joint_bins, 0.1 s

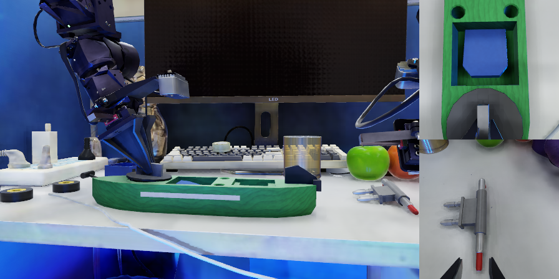R joints 19 79 20 29 26 16, 344 -270 60, 85 -18 -50, -21 -98 -1, 21. L joints -21 128 109 -64 28 79, 409 70 59, -9 -50 -86, -99 17 0, 8. Camera -33 -16 111, 100 0 -4, 0 -100 0

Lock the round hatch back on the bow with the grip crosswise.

128 128 128 128 128 128 62 130 128 126 130 133 130 0
